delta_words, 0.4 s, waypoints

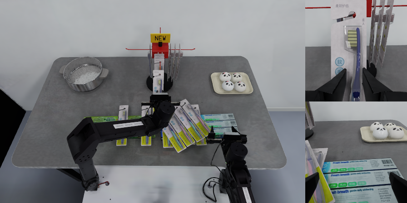R 316 806 385, 4 26 97, 100 3 -5, 92. L 21 703 524, 0 20 98, 100 2 -1, 20. Camera 918, -2 83 56, 100 2 0

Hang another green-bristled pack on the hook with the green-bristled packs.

L right 3 down 16 away 53 tipaway 6 cw 1 close 20
